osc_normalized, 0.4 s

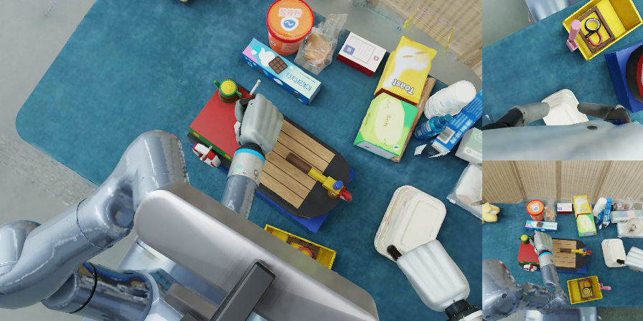R 343 -283 241, -16 6 -99, 35 93 0, 35, tips -15 100 119, -28 131 136, -31 81 85, -49 78 81, -63 79 64. L 405 134 213, -3 21 -98, 100 -1 -4, 29, tips 16 98 119, 36 125 135, 29 80 71, 47 78 67, 63 84 55. Camera 216 14 1083, 14 10 -99, 58 -82 0

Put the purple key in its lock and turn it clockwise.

[0.000, 0.000, 0.000, 0.000, 0.000, 0.000, 0.14, 0.000, 0.000, 0.000, 0.000, 0.000, 0.000, 0.000, 0.000, 0.000, 0.000, 0.000, 0.000, 0.000, 0.000, 0.000, -0.015, 0.002, 0.001, -0.126, 0.003, -0.329, 1.00, 0.000, 0.000, 0.000, 0.000, 0.000, 0.000, 0.000, 0.000, 0.000, 0.000, 0.000, 0.000, 0.000, 0.000, 0.000]
